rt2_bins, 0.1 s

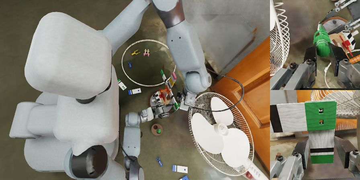R 432 86 274, 96 25 -7, 25 -97 0, 41. L 441 76 420, 5 -1 -100, -94 33 -5, 18. Camera 159 -190 1290, 1 38 -93, 100 -3 0

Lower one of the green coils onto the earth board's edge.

0 128 128 128 128 128 128 255 128 128 128 128 128 128 255
